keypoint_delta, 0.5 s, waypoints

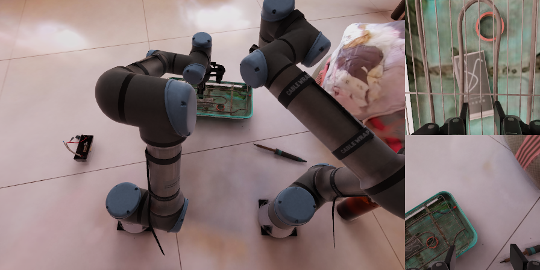R 243 631 627, 19 95 25, 78 1 -62, 65. L 5 898 737, 0 100 0, -9 0 -100, 32. Camera 985, 1 87 49, 100 -1 0

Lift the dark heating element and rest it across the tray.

R500500500503500497496500503 L500461499503500532497500469
